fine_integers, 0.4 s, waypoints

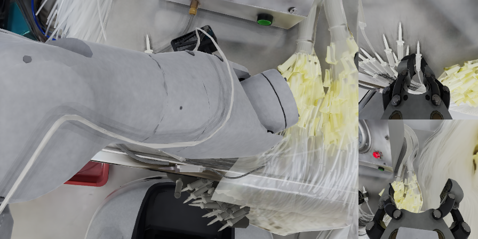R 457 -240 144, 79 12 -60, 17 -98 2, 121. L 368 13 12, 18 11 -98, 54 -84 0, 11. Camera 284 69 763, 3 1 -100, 15 -99 0
45663,-24037,14444,-27455,-2535,-13838,12060,36791,1252,1218,-29445,-8689,-3122,1136

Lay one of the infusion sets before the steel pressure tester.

45663,-24037,14444,-27455,-2535,-13838,12060,36829,1213,1991,-29517,-8449,-3113,0
